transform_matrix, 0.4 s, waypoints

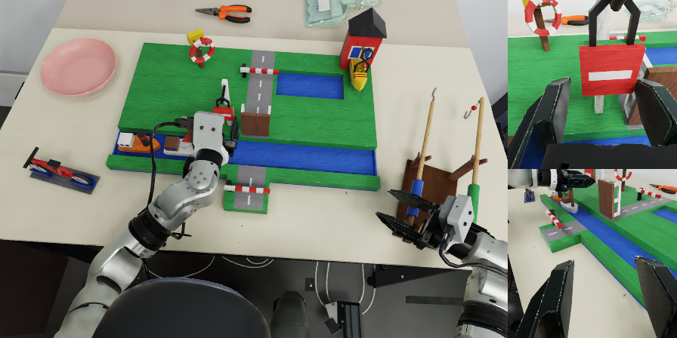R 277 -252 130, 49 86 -13, 87 -50 -1, 44. L 436 62 113, 98 -7 -20, -7 -100 -1, 47. Camera 79 -37 660, 42 4 -91, 9 -100 0
right matrix: 0.072 0.868 0.492 0.277 0.108 -0.497 0.861 -0.252 0.992 -0.009 -0.129 0.130; gripper: 0.044
left matrix: 0.198 -0.073 0.977 0.436 -0.020 -0.997 -0.071 0.062 0.980 -0.006 -0.199 0.113; gripper: 0.047

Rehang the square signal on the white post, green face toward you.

right matrix: 0.072 0.868 0.492 0.277 0.109 -0.497 0.861 -0.252 0.991 -0.009 -0.130 0.130; gripper: 0.045
left matrix: 0.187 -0.083 0.979 0.436 -0.022 -0.997 -0.080 0.059 0.982 -0.007 -0.188 0.116
